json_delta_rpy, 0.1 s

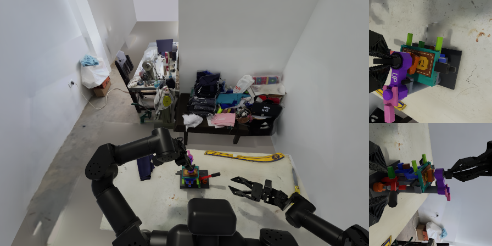R 345 -170 169, 37 89 -28, 92 -39 -1, 38. L 401 63 241, 11 -38 -92, 96 28 0, 10. Camera -62 75 1182, 63 3 -77, 7 -100 1

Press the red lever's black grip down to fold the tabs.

{"left": {"position": {"x": 0.6, "y": -0.8, "z": -0.3}, "rotation": {"roll": -0.2, "pitch": 0.2, "yaw": -6.7}, "grip": 0.00}}
